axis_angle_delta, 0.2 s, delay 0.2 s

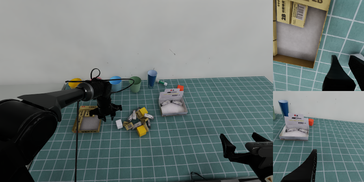R 177 -318 177, 93 -10 -35, -5 -99 15, 100. L 336 176 53, -1 1 -100, 20 -98 -1, 28. Camera 25 49 603, 66 -3 -75, -3 -100 1

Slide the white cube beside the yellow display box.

right position: 0.0 0.0 0.0
left position: -0.9 -3.5 1.9; rotation: 0.09 -0.36 0.93 4.7; gripper: 2.7
